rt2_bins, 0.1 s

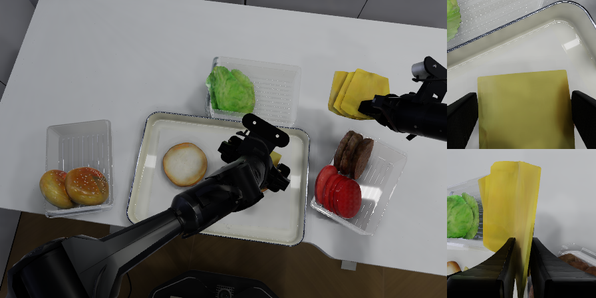R 456 -212 149, 42 53 -74, 3 -82 -57, 12. L 353 -24 64, 47 -17 -87, -40 -92 -3, 80. Camera 142 17 755, 30 5 -95, 15 -99 0

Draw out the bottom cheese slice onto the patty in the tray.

0 128 128 128 128 128 128 236 128 128 126 128 128 128 63
